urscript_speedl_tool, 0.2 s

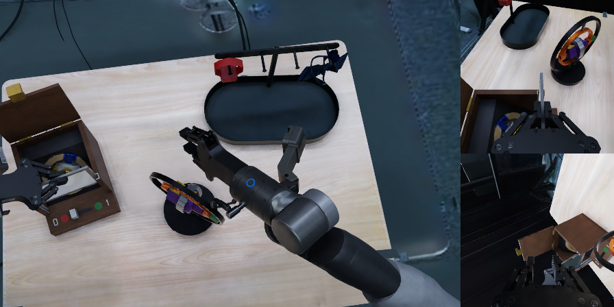R -68 835 285, -65 46 60, 16 86 -49, 25. L -302 932 249, 82 48 32, 37 0 -93, 4. Camera 1121, 0 95 30, 100 0 0

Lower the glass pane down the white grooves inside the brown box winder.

speedl(in_tool([0.000, 0.000, 0.000, 0.00, 0.00, 0.00]), a=5) # right
rq_move(163) # right
speedl(in_tool([-0.025, -0.003, 0.014, 0.00, 0.00, 0.00]), a=5) # left
rq_move(255) # left
